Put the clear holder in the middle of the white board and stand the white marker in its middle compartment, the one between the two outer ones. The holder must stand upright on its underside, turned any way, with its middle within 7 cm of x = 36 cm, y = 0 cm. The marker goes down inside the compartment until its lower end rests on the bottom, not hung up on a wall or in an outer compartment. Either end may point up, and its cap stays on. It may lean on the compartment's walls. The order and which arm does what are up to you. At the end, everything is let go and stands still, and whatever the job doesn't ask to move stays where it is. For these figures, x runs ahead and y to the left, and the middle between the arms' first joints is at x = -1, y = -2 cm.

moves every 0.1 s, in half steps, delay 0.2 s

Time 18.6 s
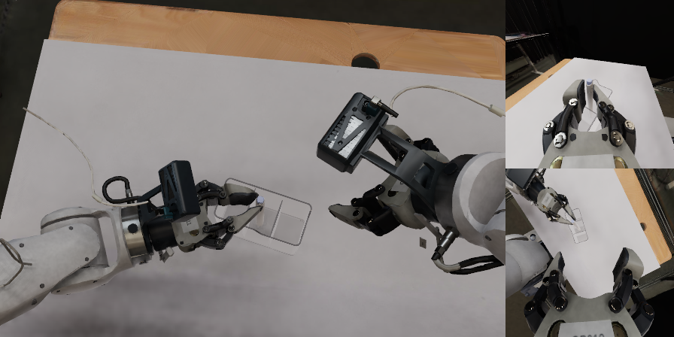C572 R534662302452580535559499581092e628631238 L510694304597500526526500403012e396652246

L500504496
L500502498
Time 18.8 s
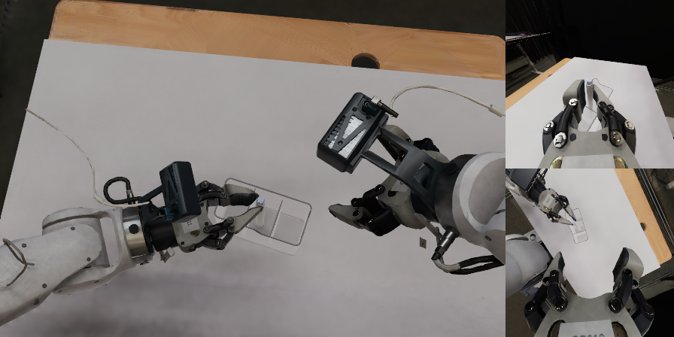C572 R534662302452580535559499581092e628631238 L510695304597500526526500403012e397652246

hold
L500500498500502500535
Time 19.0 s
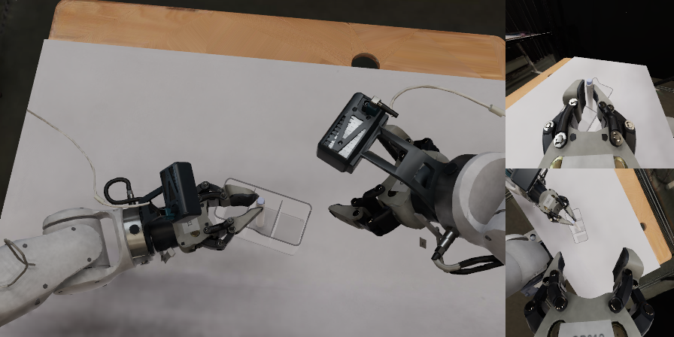C572 R534662302452580535559499581092e628631238 L510695304597500526526500403012e397652246

L500500498500502500535
L500500500500500502528
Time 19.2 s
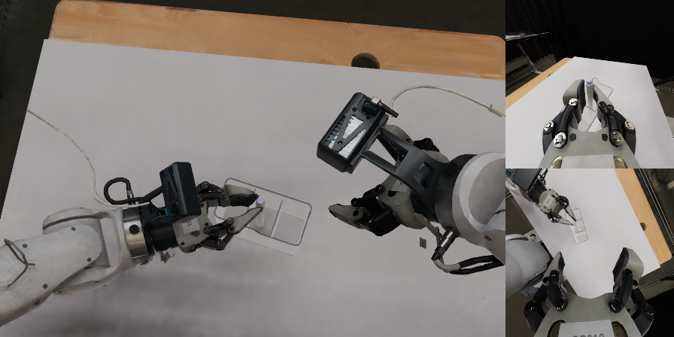C572 R534662302452580535559499581092e628631238 L510695304597500526526499403015e397652246

L500500500500500502509
hold
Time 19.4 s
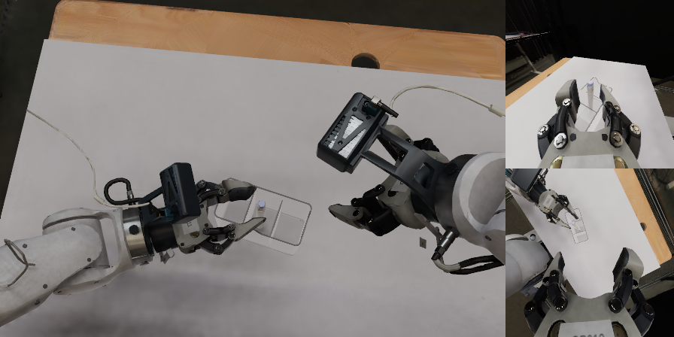C572 R534662302452580535559499581092e628631238 L510695304597500525525499403044e397652246

hold
hold
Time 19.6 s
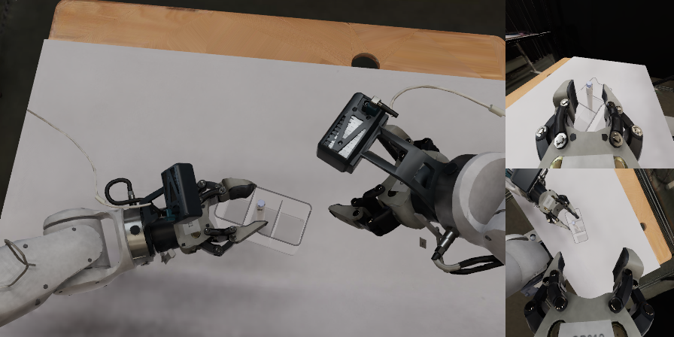C572 R534662302452580535559499581092e628631238 L510695304597500525525500403045e397652246

hold
L478468496500500500511
L457434490500500500511
